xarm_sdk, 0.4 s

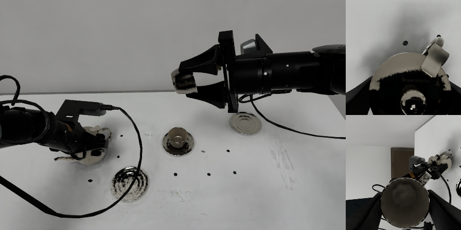R 404 -34 289, 25 94 -23, 4 -25 -97, 55. L 436 231 48, 41 -7 -91, -16 -99 0, 82. Camera 86 -3 538, 68 0 -73, -2 -100 -2
right.set_servo_cartesian([404.1, -33.8, 289.1, -103.5, -5.5, -13.6])
right.set_gripper_position(470)
left.set_servo_cartesian([436.4, 231.4, 48.2, 179.8, -24.8, -9.1])
left.set_gripper_position(699)

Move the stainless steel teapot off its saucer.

right.set_servo_cartesian([402.5, -32.9, 291.0, -103.1, -5.3, -13.3])
right.set_gripper_position(324)
left.set_servo_cartesian([439.4, 234.0, 50.1, 180.3, -25.6, -9.3])
left.set_gripper_position(544)
